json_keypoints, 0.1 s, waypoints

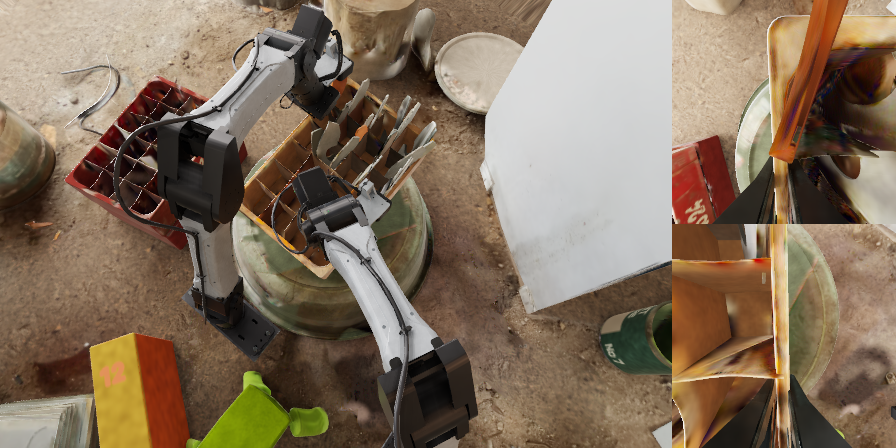R 264 128 339, 38 -2 -93, -5 -100 0, 11. L 446 356 383, 38 3 -93, -4 -100 -5, 9. Camera 37 -4 1055, 30 23 -93, 61 -79 0
{"right": {"points": [219.2, 130.1, 449.8, 265.1, 143.5, 338.6, 263.6, 112.6, 338.6]}, "left": {"points": [400.8, 351.8, 494.5, 445.7, 341.3, 382.7, 446.8, 370.7, 384.3]}}

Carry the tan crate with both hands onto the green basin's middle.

{"right": {"points": [221.8, 143.6, 416.2, 253.1, 150.9, 300.2, 251.7, 130.9, 300.3]}, "left": {"points": [413.1, 366.9, 443.3, 446.3, 354.2, 328.2, 447.6, 374.2, 328.2]}}
